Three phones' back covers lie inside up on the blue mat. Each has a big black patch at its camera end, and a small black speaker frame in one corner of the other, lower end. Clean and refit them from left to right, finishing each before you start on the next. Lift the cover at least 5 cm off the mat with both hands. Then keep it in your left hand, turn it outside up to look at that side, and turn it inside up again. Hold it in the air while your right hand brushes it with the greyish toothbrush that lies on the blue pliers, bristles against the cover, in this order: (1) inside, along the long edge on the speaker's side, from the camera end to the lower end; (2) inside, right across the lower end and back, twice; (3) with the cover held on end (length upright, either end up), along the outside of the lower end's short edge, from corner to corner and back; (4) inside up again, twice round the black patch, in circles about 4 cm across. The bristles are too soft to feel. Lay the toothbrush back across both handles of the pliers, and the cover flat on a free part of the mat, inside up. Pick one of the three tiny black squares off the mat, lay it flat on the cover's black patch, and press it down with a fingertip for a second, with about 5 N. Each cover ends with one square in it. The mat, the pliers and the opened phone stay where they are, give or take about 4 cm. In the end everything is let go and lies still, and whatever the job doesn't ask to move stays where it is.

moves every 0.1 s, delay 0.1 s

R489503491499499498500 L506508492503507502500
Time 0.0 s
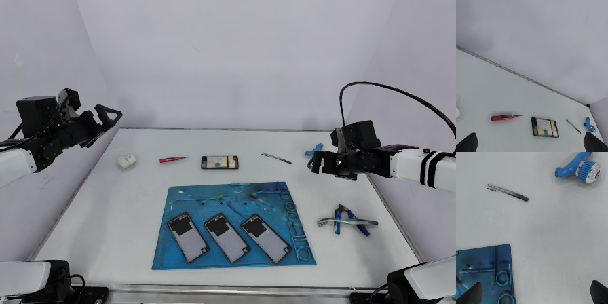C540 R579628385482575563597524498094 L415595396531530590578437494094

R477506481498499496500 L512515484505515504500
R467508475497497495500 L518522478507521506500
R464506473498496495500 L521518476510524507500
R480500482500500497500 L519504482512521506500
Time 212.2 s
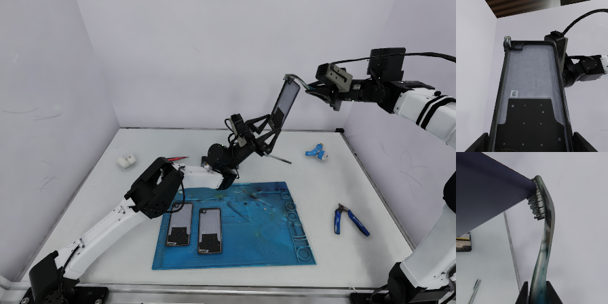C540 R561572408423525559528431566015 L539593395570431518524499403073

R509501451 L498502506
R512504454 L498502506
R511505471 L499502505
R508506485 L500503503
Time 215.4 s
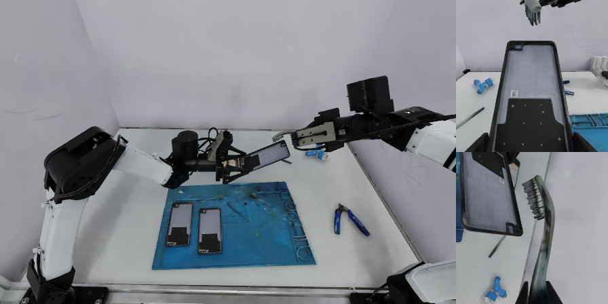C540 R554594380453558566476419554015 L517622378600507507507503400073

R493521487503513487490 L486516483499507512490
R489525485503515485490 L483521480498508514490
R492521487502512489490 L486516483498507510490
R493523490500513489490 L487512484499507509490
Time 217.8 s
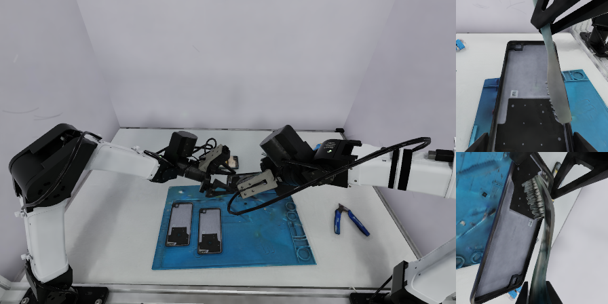C540 R529615363479570568459430559015 L508631366594533494495498400073

R501496504503503502490
R500497502
hold
L500499502
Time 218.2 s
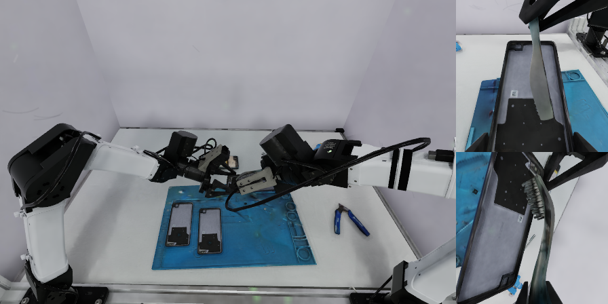C540 R529614365480567571462427558015 L508631365594533493493498400073

L500499502
R501502499 L500499502
R501502499 L500498502
R501502499 L501498502
R501502499 L501499502
R501502498
R501502498
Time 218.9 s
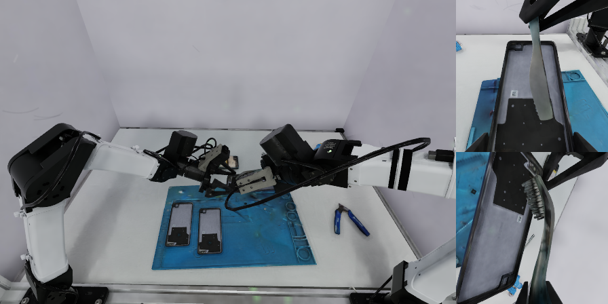C540 R529614365480567572463427557015 L508631366594533493493498400073

R501502499
R501502499
R497504498506498503490
R493506498513497507490
R500517495510497504490
R506518495505497501490
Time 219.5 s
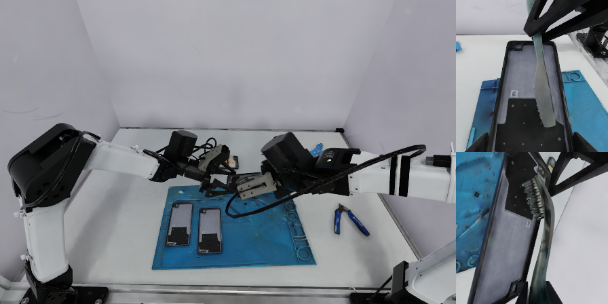C540 R529618363478565573463425555015 L508631366594533493493498400073

R510504506503498500490
R514498513502498499490
R510498522
R504499528
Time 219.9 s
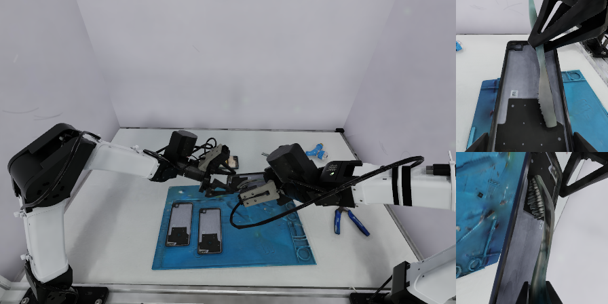C540 R531621364476562575463423552015 L508631366594533493493498400073

R492502526501499499490
R481504524500499499490
R474505515
R473505507499501499490
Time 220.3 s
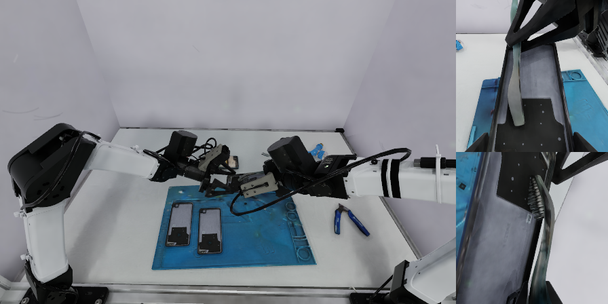C540 R530622371477561576464422552015 L508631366594534494494498400073

R477505494
R480505486
R490503478
R500502475499502498490
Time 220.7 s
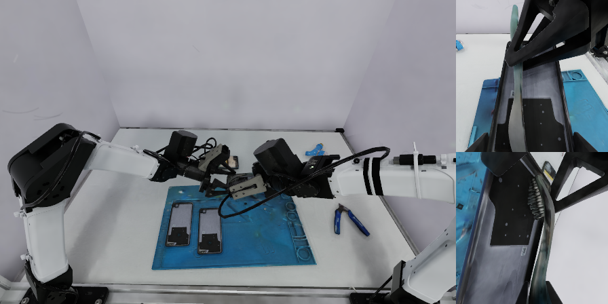C540 R523623369476561575463422551015 L508631366594534494494498400073

R510500476499502498490
R516500474498499498490
R524498482498498498490
R530498492498499497490
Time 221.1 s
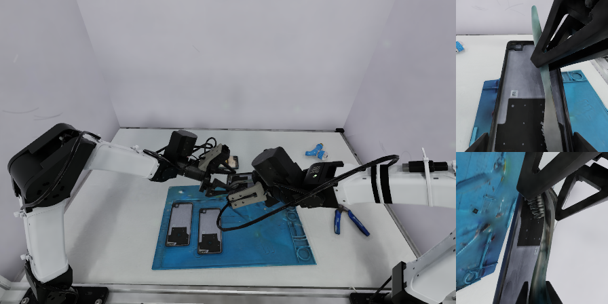C540 R524622363476561575463422551015 L508631366594533494494499400073

R526498504499499498490
R523499513499498498490
R514502522499498498490
R504502527
